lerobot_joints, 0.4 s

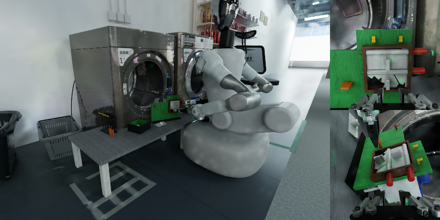R joints -102 48 4 128 -60 -6 8, 306 -36 367, 80 56 -20, 31 -11 94, 29. L joints -60 77 156 -127 1 -10 7, 298 98 348, 90 -37 -24, -38 -93 1, 29. Camera -569 1156 758, 67 -68 -29, -71 -70 1
{"right_j1.pos": -102.5, "right_j2.pos": 48.2, "right_j3.pos": 4.2, "right_j4.pos": 127.6, "right_j5.pos": -60.4, "right_j6.pos": -5.6, "right_j7.pos": 8.4, "right_grip.pos": 29, "left_j1.pos": -60.2, "left_j2.pos": 76.6, "left_j3.pos": 156.4, "left_j4.pos": -126.6, "left_j5.pos": 1.3, "left_j6.pos": -9.6, "left_j7.pos": 6.7, "left_grip.pos": 30}

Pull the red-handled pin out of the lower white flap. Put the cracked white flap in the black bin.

{"right_j1.pos": -102.5, "right_j2.pos": 48.2, "right_j3.pos": 4.2, "right_j4.pos": 127.6, "right_j5.pos": -60.4, "right_j6.pos": -5.6, "right_j7.pos": 8.4, "right_grip.pos": 28, "left_j1.pos": -61.0, "left_j2.pos": 77.2, "left_j3.pos": 158.6, "left_j4.pos": -129.0, "left_j5.pos": 2.8, "left_j6.pos": -1.6, "left_j7.pos": 3.1, "left_grip.pos": 31}
